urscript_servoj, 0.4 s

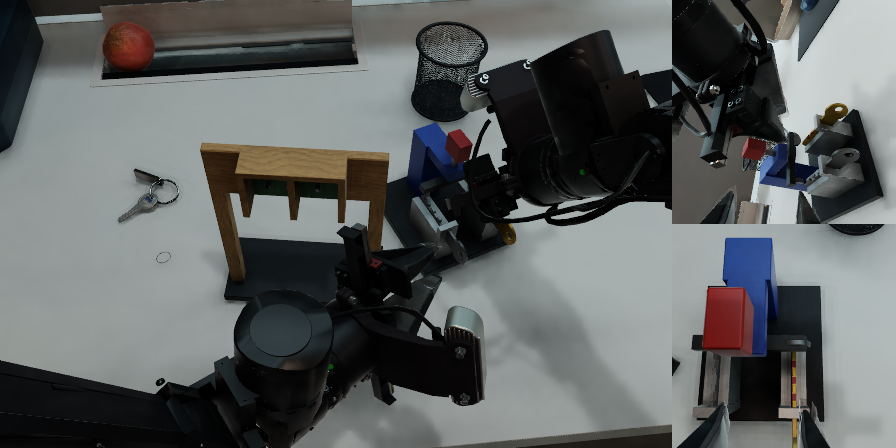R joints 21 86 59 -23 2 1, 377 -168 116, 57 19 -80, 33 -94 1, 39. L joints -62 95 35 53 -14 70, 258 -74 151, 67 -73 -15, -36 -13 -92, 31. Camera -34 28 611, 60 -5 -80, -8 -100 0
servoj([0.3659, 1.4968, 1.0238, -0.4075, 0.0280, 0.0109]) # right
rq_move(141) # right
servoj([-1.0818, 1.6592, 0.6125, 0.9240, -0.2438, 1.2196]) # left
rq_move(165) # left

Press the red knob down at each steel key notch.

servoj([0.3986, 1.8066, 1.5879, -0.9778, 0.0425, 0.0601]) # right
rq_move(138) # right
rq_move(161) # left
